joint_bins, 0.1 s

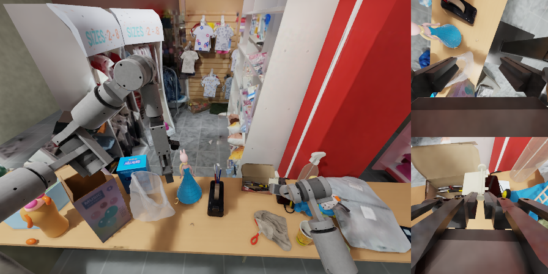R joints 111 -97 -84 -102 -24 85 26, 627 -360 116, 61 -25 -75, -31 -95 7, 11. L joints 6 87 -47 -82 -79 122 -17, 506 127 369, -7 -6 -100, -96 -27 9, 73. Torso joints 59. Base. Camera 101 1 814, 81 0 -58, 0 -100 0

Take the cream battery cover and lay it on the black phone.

129 127 128 131 125 128 133 0 128 128 128 128 128 128 128 253 128 128 128 128
